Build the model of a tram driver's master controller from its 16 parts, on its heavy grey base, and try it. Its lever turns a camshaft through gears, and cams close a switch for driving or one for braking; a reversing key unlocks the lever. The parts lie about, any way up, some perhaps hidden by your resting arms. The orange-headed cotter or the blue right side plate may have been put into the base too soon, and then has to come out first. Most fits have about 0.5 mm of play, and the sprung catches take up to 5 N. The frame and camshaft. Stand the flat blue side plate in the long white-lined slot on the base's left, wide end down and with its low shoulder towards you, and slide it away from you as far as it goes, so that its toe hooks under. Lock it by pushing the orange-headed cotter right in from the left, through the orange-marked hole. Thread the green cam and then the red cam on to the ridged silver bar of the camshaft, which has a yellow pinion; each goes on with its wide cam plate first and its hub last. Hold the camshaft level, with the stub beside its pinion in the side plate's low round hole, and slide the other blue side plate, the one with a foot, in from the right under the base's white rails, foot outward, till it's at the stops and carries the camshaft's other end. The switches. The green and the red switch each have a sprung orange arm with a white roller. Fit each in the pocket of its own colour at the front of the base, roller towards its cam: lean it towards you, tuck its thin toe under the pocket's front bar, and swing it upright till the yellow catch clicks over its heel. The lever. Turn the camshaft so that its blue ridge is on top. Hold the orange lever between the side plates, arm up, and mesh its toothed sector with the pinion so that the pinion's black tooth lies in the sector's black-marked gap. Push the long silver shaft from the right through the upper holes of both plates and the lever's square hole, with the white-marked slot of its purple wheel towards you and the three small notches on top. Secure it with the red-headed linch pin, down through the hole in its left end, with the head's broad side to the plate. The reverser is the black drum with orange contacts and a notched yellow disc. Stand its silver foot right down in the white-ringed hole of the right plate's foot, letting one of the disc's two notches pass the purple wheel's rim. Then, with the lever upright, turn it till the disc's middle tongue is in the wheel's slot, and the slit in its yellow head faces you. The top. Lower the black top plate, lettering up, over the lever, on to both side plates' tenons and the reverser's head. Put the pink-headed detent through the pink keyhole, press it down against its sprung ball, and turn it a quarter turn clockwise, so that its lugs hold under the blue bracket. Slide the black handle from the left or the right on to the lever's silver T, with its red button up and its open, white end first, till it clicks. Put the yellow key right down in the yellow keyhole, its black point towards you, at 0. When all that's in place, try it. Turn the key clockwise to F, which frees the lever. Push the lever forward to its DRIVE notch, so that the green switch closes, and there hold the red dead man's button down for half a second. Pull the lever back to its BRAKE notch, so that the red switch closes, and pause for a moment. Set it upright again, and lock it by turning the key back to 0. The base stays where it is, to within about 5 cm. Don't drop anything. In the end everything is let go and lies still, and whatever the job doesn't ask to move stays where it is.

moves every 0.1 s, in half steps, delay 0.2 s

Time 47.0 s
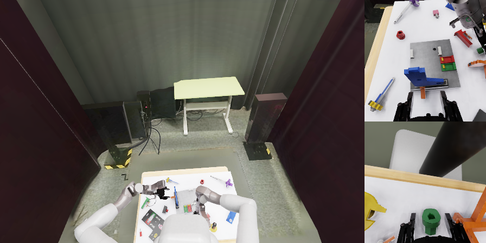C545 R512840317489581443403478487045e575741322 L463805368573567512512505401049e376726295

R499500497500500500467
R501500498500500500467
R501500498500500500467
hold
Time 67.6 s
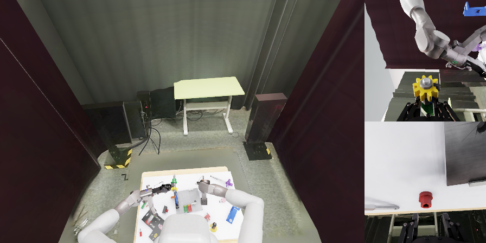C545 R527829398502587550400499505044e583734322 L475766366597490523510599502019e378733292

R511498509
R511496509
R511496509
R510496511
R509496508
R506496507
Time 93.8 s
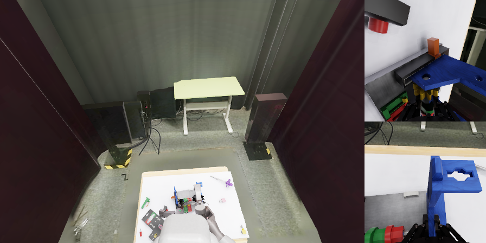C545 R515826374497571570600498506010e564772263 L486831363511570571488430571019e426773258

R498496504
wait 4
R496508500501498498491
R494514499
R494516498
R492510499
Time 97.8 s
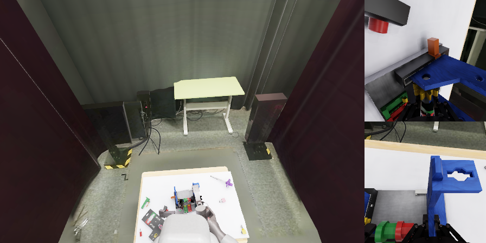C545 R510828373488570570599500517010e567771265 L486831363511570571488430571019e426773258

R476500494
R486500496 L499500502500498500490
R488500497 L499502502500494500490
R490502498 L499500502501498498490
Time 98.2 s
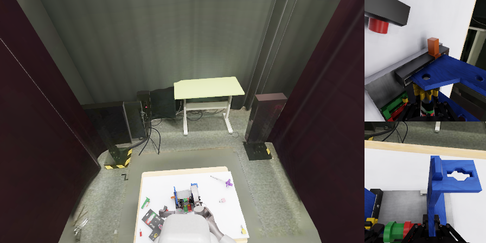C545 R507828372487570570599502517010e566772265 L486831363511570571488430571019e426773258

R492502499 L500500500e484498506
R496500500 L500500500500504500490e480498511
R494500498 L501500498501506503490
R494500498 L500500500501502503490
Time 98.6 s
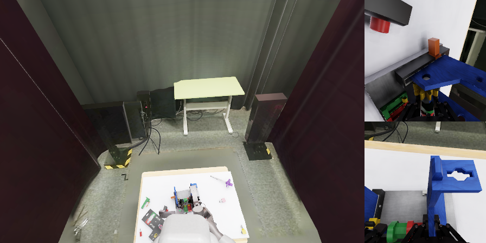C545 R505828372487570570599501517010e565772265 L486832363511570571487430571019e426773259

R492500499 L500502500498500504490
R490500498 L500502500499496502490
R488500497 L499502502
R488500497 L500502500
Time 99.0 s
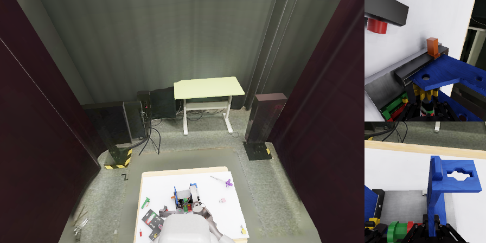C545 R505828372487570570599501517010e565772265 L486831363510570571489430571019e425773260

R488500497 L501500498499500497490
R488500497
R490500498 Le491498505
R492500499 Le493498506
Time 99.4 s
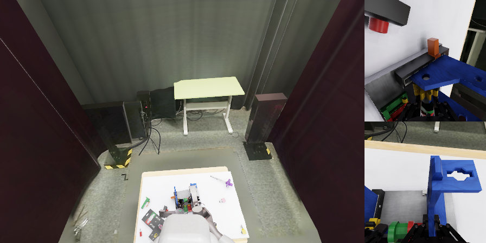C545 R505828372488570570599501516010e564772265 L486832363510570571488430571019e426773260

hold
hold
hold
R498500499499500502514 L500500500500500500514
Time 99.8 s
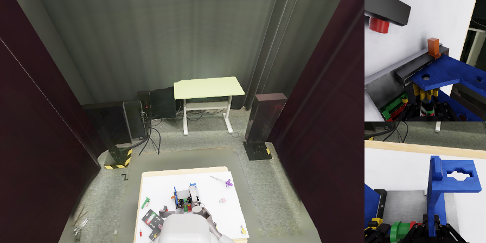C545 R504828372487570570599501517010e564772265 L486832363510570571487430571019e425773260

R498500499499500502511 L500500500500500500511
R500500500500500500509 L500500500500500500510
hold
hold
hold
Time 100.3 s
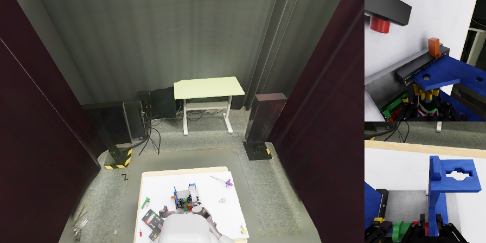C545 R503828372486570570599502517020e564772265 L486832363510570571487430571029e424773260

hold
R505490489 L498486488
R509478480 L496472474
R510468463 L496462459
R511462455 L497460453
R524458456496494505500 L489466460
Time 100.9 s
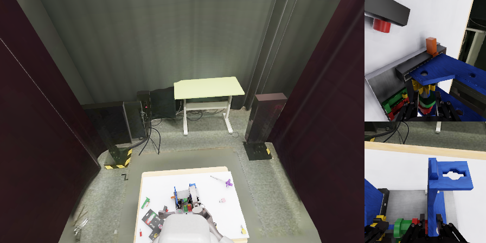C545 R504824370487570570599502517020e565772263 L485828360510570571487430570030e422773259

R539456460494488508500 L479474469502500501500
R572446479495478511500 L469478482513502515500e487494466
R589440491494468515500 L469482491522504525500e495494465
R588438499495466511500 L457478499534504537500
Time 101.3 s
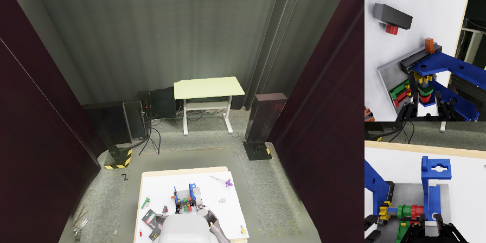C545 R509815362478571567597508524020e575768257 L481821354508568573489428568030e417771255

R568444495497466507500 L437468510545506548500
R538478493498474506500 L431458514550508556500
R526506496499484502500 L428450519552508560500e484490471
R509516493497492501500 L435442520552512562500e487490466
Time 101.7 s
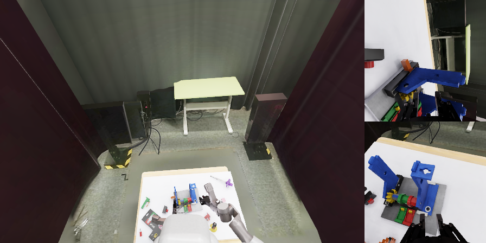C545 R522804360456570556587518546020e597756258 L470812357494544590515412545030e413770250

R506508496 L433446513548512565500
R502504496 L446440509550514565500
L455436509552516566500
L468434504550518570500e482488486
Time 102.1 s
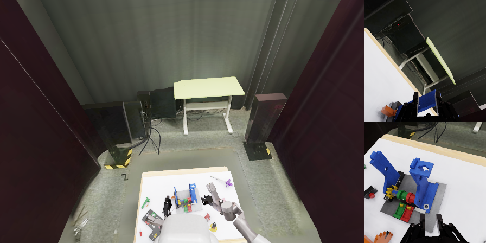C545 R524805360452570554585519550020e602753259 L458798361492502600557418506030e409768247

L475436498549518574500e485488480
L483456484547518573500
L494462480550520576500
L502480475546520579500
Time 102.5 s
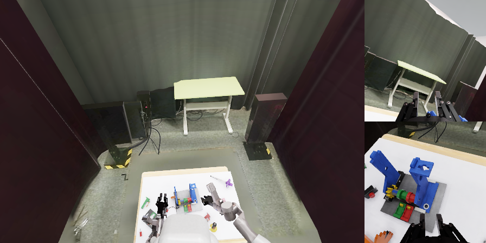C545 R524805360452570554584519550020e602752259 L455783360516465592587460470030e403765246

L503490473546520581500
L503512469546522581500
L501526468546522581500e496498498
L490544472541520581500
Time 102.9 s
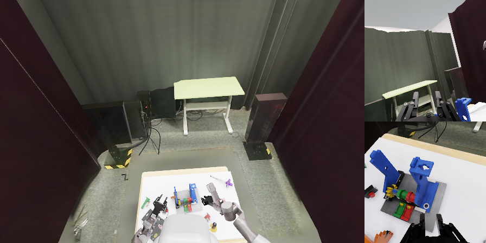C545 R524805360452570553584519550020e602752259 L458779353555456571583526452030e399762247

L480552476540518578500
L470564478538518578500e458476521
L464570482540520578500
L449572491539520576500
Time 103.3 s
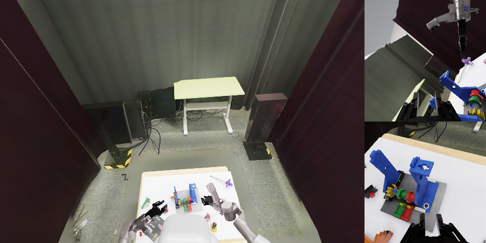C545 R524806360452570553584519550020e602752259 L459789345586480548542580457030e395761248

L440572498537518575500e436448527
L429568504535518574500e421430531
L426572494533524575500
L418564504532522573500
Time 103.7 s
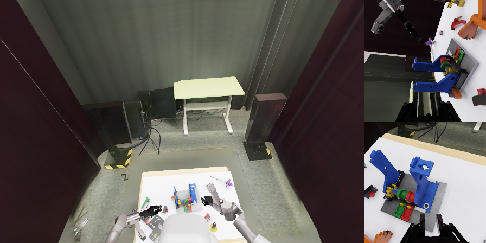C545 R524806360452570553584519550020e602752259 L449805343592520535487597479030e386754252

L414556513532520571500
L408550517533522573500
L406544520532522573500e464446508
L406536525532524571500e467448510
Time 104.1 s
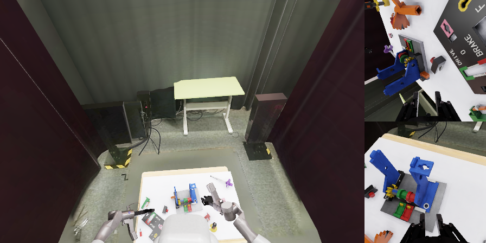C545 R524806360452570553584519550020e602752259 L431819344575559530437577506030e376742255

L409532524532526573500
L424524524529522565500
L442518523527520558500
L468520512518516543500
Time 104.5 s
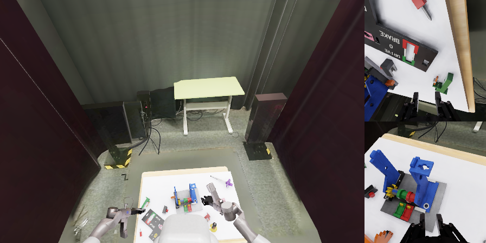C545 R524806360452570553584519550020e602752259 L411827349542583537410531532030e371734256

L491520505511512529500
L501512503507506514500
L506502502e498494506
Le496492505
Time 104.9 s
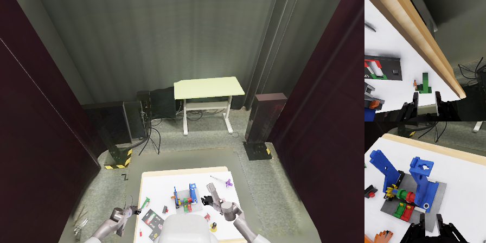C545 R524806360452570553584519550020e602752259 L404831352521587545410500543030e370732256

hold
hold
hold
L506518511
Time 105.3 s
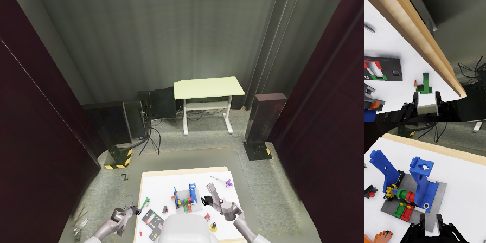C545 R524806360452570553584519550020e602752259 L405831352521587545410499543030e370732257

L510534517
L510530513
L506524511
L505522513e502506525
L508522512e501502527
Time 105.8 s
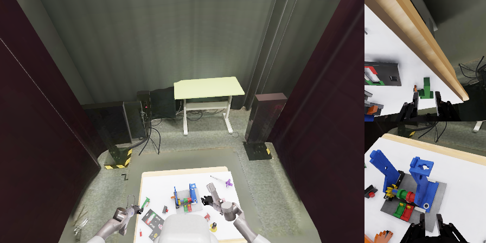C545 R524806360452570553584519550020e602752259 L406836354521587545410499543030e372737259

L500518509
L500514509
L504514506
L504514506
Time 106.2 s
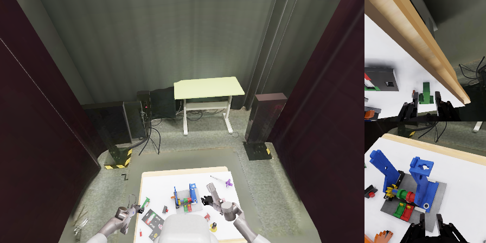C545 R524806360452570553584519550020e602752259 L407840356521587545410499543030e373738263

L504514506e500498520
L504512506e498494521
L498506504499500502470
L497502503499500502470
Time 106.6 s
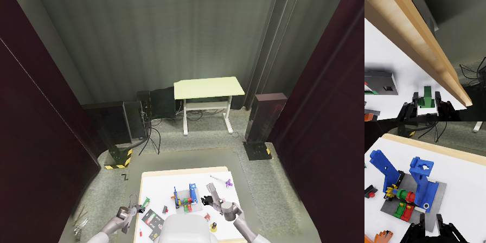C545 R524806360452570553584519550020e602752259 L408842358521587545410499543030e374739264

L498500499498500499482
L498502499498500499488
L498502499500500500488
L500502500500500500488
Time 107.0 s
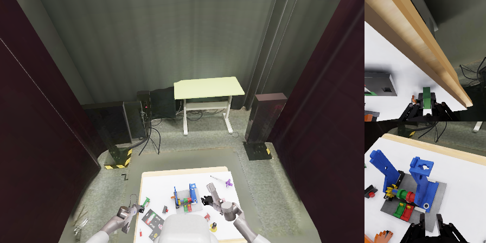C545 R524806360452570553584519550020e602752259 L408843358521587545410499543012e373739266

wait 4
L501484498
L500466500
L498452504
L498446506
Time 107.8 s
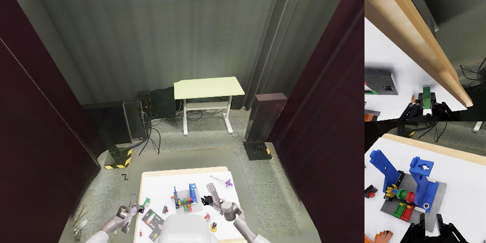C545 R524806360452570553584519550020e602752259 L408841358521587545410500543012e373738266

L514452497493490491490
L529456493485482480490
L550458489477476473490
L562456488473472467490
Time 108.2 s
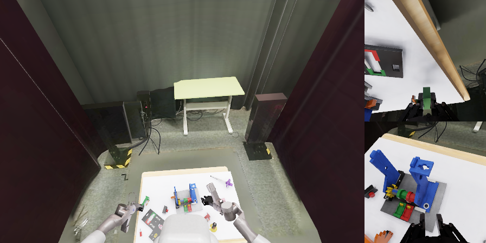C545 R524806360452570553584519550020e602752259 L410832357524588542408506539012e371734265

L574458484470470463490e505510504
L573462482470468463490e507514503
L575466483471468466490
L578470482469468465490
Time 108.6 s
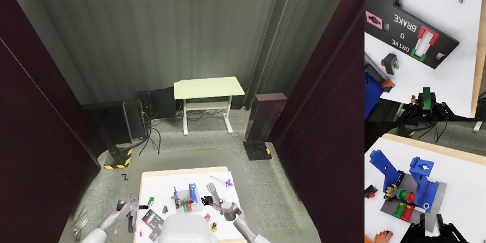C545 R524806360452570553584519550020e602752259 L424825352538588529408536514012e372736265

L581472479468470462490
L578474482470468463490
L576480481470468463490
L579482480468468462490e509514495
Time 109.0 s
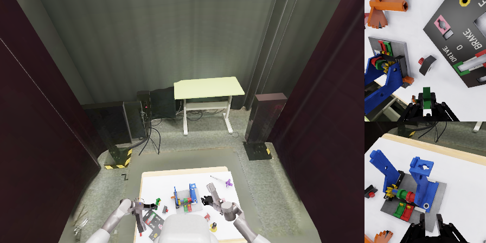C545 R524806360452570553584519550020e602752259 L440819348555581520421558482012e374741264

L580484480468468462490e509514493
L579488480468468464490
L581490479466468463490
L581492479466468463490
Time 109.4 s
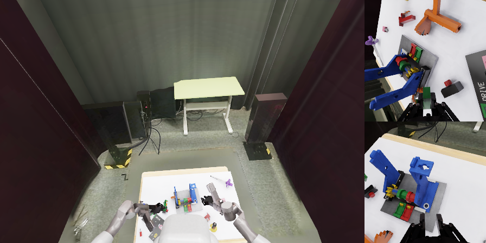C545 R524806360452570553584519550020e602752259 L456815345571567519447569451012e377744263

L582496483467468461490
L583498486467468461490
L580506491465466461490
L579512493466466459490
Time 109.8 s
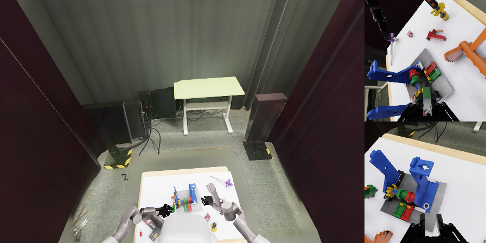C545 R524806360452570553584519550020e602752259 L473813342583551523481565426012e383751259

L568524504469470465490
L556532511472474470490
L532532521482482481490
L515534520491492492490
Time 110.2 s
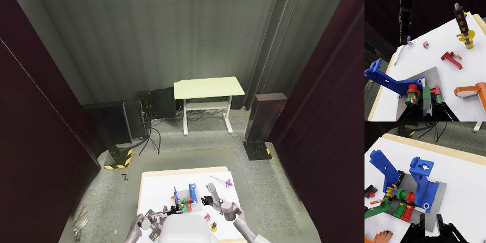C545 R524806360452570553584519550020e602752259 L488815342588534532514547413012e392760255

L502518516
L498502510
L498496504
L499496502
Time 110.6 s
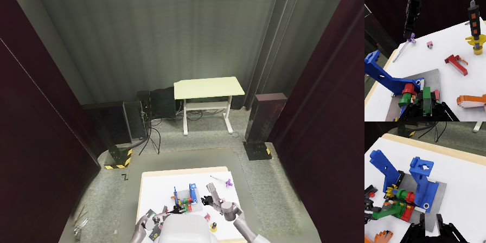C545 R524806360452570553584519550020e602752259 L491820345588531535522540411012e399764257

L499498502
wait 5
L499508502
L499516502501500498490
L500518500
L501512498
L501506498500500504490
